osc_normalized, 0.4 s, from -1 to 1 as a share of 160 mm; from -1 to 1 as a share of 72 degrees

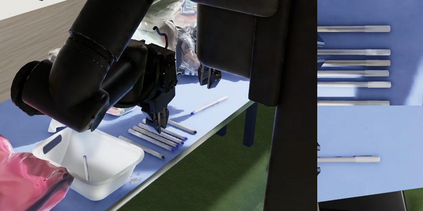R 161 -184 82, 1 11 -99, -98 20 1, 21. L 143 62 71, 8 -21 -97, -1 -98 21, 15. Camera -499 881 724, 53 -68 -50, -79 -62 0

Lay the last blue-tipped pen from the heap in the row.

[-0.016, -0.032, -0.175, -0.042, 0.001, 0.004, 0.58, 0.010, 0.136, 0.073, 0.004, -0.032, -0.054, 0.59]
